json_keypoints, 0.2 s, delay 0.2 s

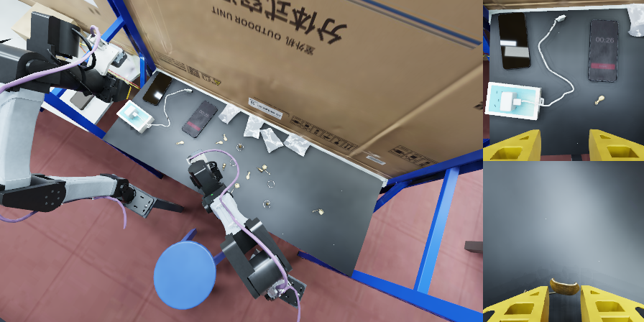R 225 113 32, 38 58 -72, 84 -54 0, 15. L 275 350 322, 49 -2 -87, -3 -100 0, 26. Camera 108 -114 847, 25 12 -96, 47 -88 1
{"right": {"points": [179.6, 42.4, 118.2, 210.1, 122.2, 32.1, 239.9, 103.0, 32.1]}, "left": {"points": [215.8, 351.7, 426.4, 274.0, 326.9, 321.9, 275.6, 372.5, 321.9]}}

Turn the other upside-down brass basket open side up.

{"right": {"points": [172.4, 68.5, 125.6, 248.0, 147.8, 74.1, 267.8, 122.1, 73.8]}, "left": {"points": [215.5, 351.5, 426.5, 273.7, 326.6, 322.1, 275.3, 372.5, 322.1]}}
